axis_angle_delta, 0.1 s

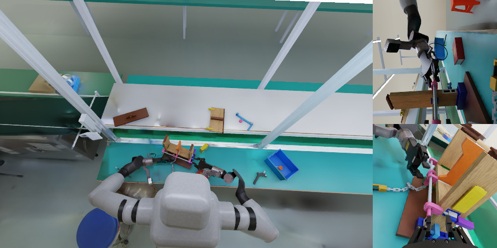R 326 -50 102, 43 87 -24, 82 -27 50, 25. L 330 112 96, 16 -99 0, 0 -1 -100, 30. Camera 12 8 1196, 49 1 -87, 6 -100 2

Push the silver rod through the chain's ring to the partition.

right gripper: 2.6
left position: 0.0 0.0 0.0; rotation: -0.43 -0.84 -0.33 0.1; gripper: 3.1
